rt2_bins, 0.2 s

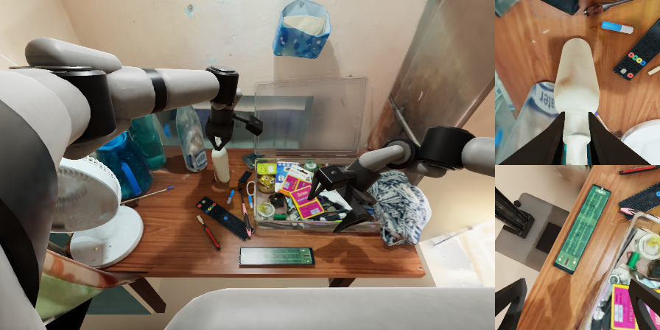R 366 -111 163, -24 52 -82, 91 42 0, 89. L 591 139 162, 2 16 -99, -100 9 0, 19. Base. Camera 65 61 619, 70 -1 -72, -1 -100 0

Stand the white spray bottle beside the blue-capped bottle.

0 128 128 128 128 128 128 2 153 148 130 130 126 109 255 128 128 128
